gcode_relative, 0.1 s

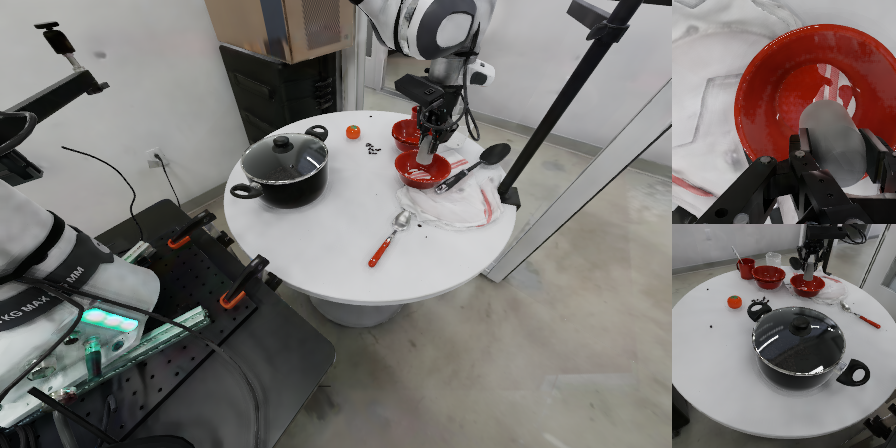R 732 -203 117, -1 0 -100, 49 87 0, 39. Camera 129 -381 472, 49 43 -76, 63 -78 -4

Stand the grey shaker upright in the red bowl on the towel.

G91 G1 X0.1 Y0.4 Z-8.3 A0.0 B0.0 C0.0 S0.0
